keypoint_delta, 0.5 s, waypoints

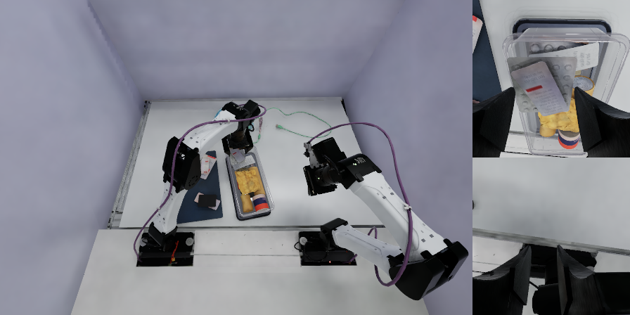R 280 694 269, -6 96 29, 98 0 22, 29. L 0 738 466, -8 97 23, 98 3 21, 67. Camera 846, 0 86 51, 100 0 0

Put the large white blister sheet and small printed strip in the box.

R500500500504500502495500500 L517493504484501494510499500
